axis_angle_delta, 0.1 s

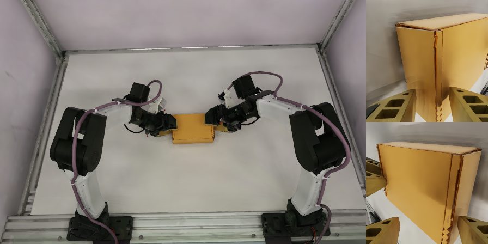R 331 -63 61, 2 71 -70, 4 -70 -71, 53. L 329 78 39, 2 -72 -70, 0 -70 72, 29. Camera -141 21 943, 49 2 -87, -1 -100 -3

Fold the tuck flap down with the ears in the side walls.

right position: -1.0 0.2 -0.5; rotation: -0.31 0.95 0.00 3.2; gripper: 5.4
left position: 0.0 0.0 0.0; gripper: 3.0
